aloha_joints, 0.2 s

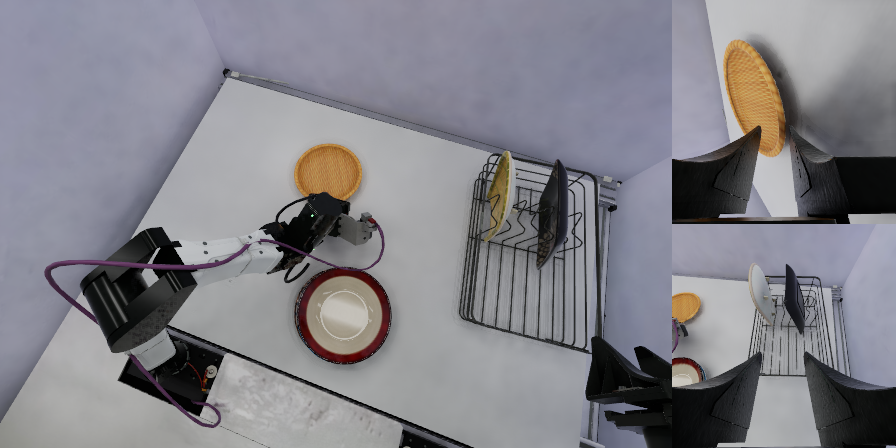R joints -32 47 62 -34 -38 -11, 263 -356 333, 96 11 -25, 11 -99 0, 48. L joints -33 113 59 15 -17 60, 451 116 36, 78 -15 -60, -62 -17 -76, 32. Camera 159 -21 748, 32 12 -94, 33 -94 -1
[-0.576, 1.978, 1.037, 0.258, -0.298, 1.052, 0.34, -0.565, 0.813, 1.077, -0.589, -0.659, -0.195, 0.52]

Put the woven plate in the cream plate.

[-0.577, 1.984, 1.038, 0.249, -0.288, 1.066, 0.34, -0.565, 0.813, 1.077, -0.589, -0.659, -0.195, 0.52]
